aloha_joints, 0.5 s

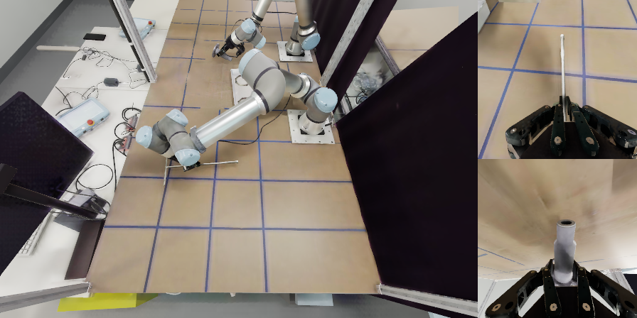R joints 102 -62 128 -194 -112 -154, 573 -219 73, 63 -25 -73, 37 93 0, 44. L joints -60 -145 -48 -104 103 -159, 640 661 51, -50 -6 -86, -11 99 0, 11. Camera 454 1085 914, -2 -47 -88, -100 -1 3
[-1.045, -2.537, -0.842, -1.808, 1.792, -2.778, 0.12, 1.781, -1.090, 2.230, -3.379, -1.956, -2.681, 0.50]

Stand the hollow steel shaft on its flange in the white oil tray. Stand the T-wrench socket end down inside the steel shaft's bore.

[-1.045, -2.533, -0.846, -1.806, 1.793, -2.778, 0.00, 1.782, -1.089, 2.230, -3.380, -1.954, -2.678, 0.04]
